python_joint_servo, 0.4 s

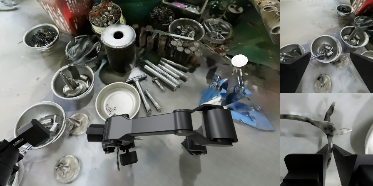R joints 50 99 65 -58 1 -15, 186 -11 57, -2 -4 -100, 91 -42 0, 8. L joints 1 70 73 -45 -1 -1, 349 240 286, 74 3 -67, 4 -100 0, 86. Camera 90 -4 690, 35 -27 -90, -61 -79 0
right.servo_j([0.870, 1.729, 1.127, -1.008, 0.013, -0.263])
right.gripper.move(0.008)
left.servo_j([0.020, 1.225, 1.279, -0.792, -0.017, -0.016])
left.gripper.move(0.086)

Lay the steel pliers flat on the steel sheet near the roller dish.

right.servo_j([0.905, 1.727, 1.104, -0.959, -0.025, -0.230])
right.gripper.move(0.000)
